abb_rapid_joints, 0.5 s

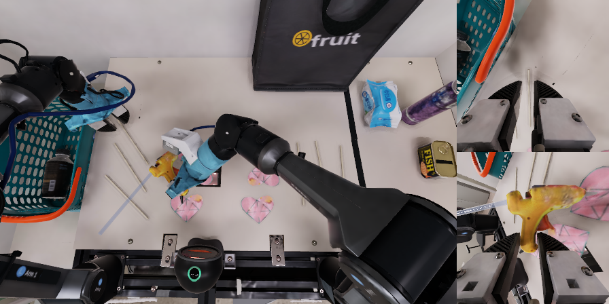R joints 41 113 -76 49 56 -36, 205 105 63, -29 59 -75, 67 -43 -60, 32. L joints 0 113 -82 3 61 -38, 391 303 29, 5 5 -100, 61 -79 -1, 21. Camera 143 -25 585, 28 1 -96, 1 -100 -1
T_ROB_R: MoveAbsJ [40.8,112.9,-76.3,48.9,56.4,-35.6], vmax, fine, tool0;
T_ROB_R: g_MoveTo 32.4;
T_ROB_L: MoveAbsJ [-0.3,112.9,-82.4,3.3,61.2,-38.1], vmax, fine, tool0;
T_ROB_L: g_MoveTo 21.3;

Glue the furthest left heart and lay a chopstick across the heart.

T_ROB_R: MoveAbsJ [40.6,114.1,-75.6,49.3,56.2,-36.5], vmax, fine, tool0;
T_ROB_R: g_MoveTo 0.0;
T_ROB_L: MoveAbsJ [1.1,116.6,-84.8,0.1,62.7,-34.9], vmax, fine, tool0;
T_ROB_L: g_MoveTo 20.6;
